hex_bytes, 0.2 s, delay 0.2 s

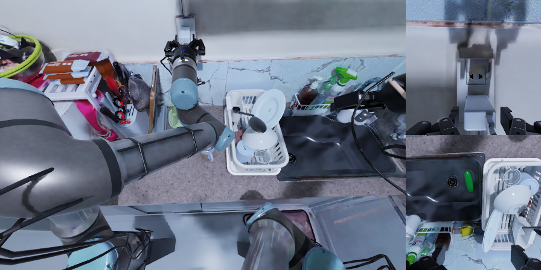R 378 328 284, 4 87 49, -100 2 5, 88. L -73 318 629, -5 0 100, -100 0 -5, 59. Camera 772, -2 85 53, 100 2 0

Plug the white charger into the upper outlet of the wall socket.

80080080080080080000172380D6A8800800800268
